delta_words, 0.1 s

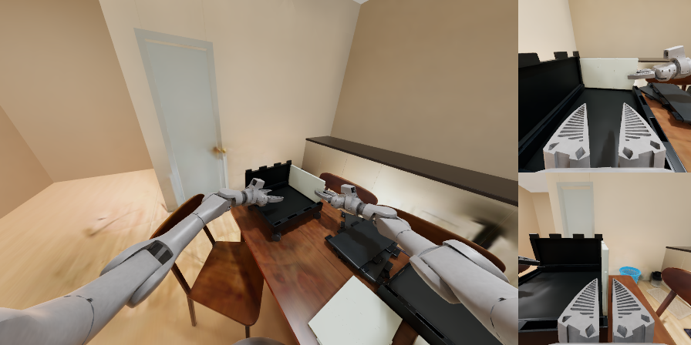R 379 492 751, -47 20 86, 88 0 48, 31. L 107 488 700, 73 34 59, 63 0 -77, 80. Base. Camera 669, 1 44 90, 100 -2 0

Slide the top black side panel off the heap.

R left 4 up 4 away 1 tipaway 0 open 4 L right 0 close 1 B500500500
